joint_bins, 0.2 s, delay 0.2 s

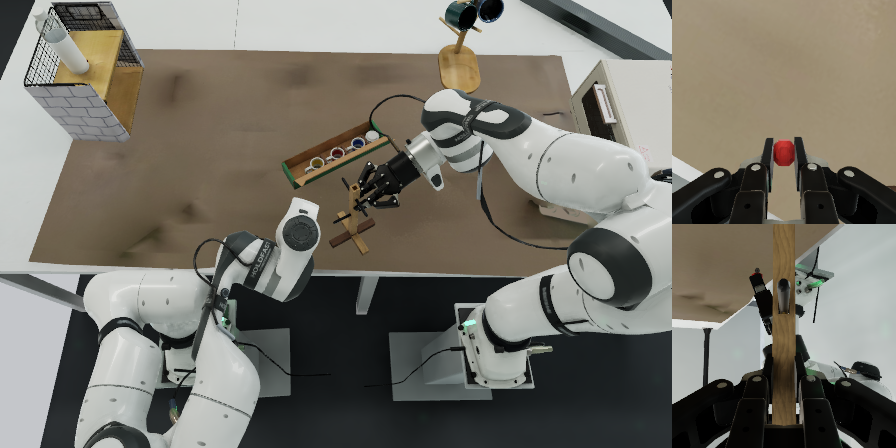R joints 19 -14 8 -148 72 104 48, 244 -24 190, -45 79 -41, -87 -49 1, 19. L joints -4 -78 -78 -162 -59 113 -52, 200 149 48, 32 17 -93, 48 -88 0, 19. Camera -203 21 1079, 40 0 -92, 1 -100 0

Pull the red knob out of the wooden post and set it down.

128 128 128 128 128 128 128 1 128 128 128 128 128 128 128 1
